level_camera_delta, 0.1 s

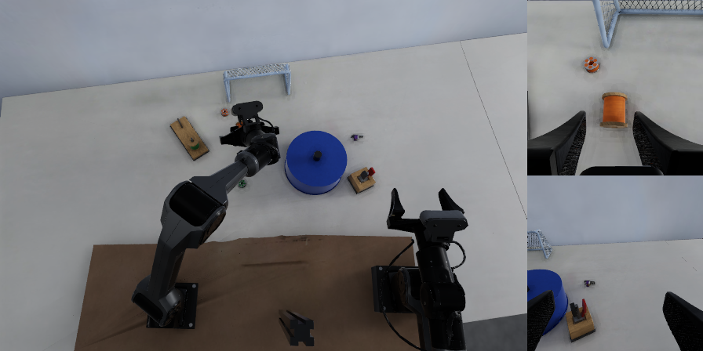R 341 779 221, 1 27 96, 100 1 -1, 100. L -68 937 465, -30 75 59, 95 17 26, 46. Camera 991, -1 95 33, 100 1 0

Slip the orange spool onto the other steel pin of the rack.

R500500500 L499506501500501500501
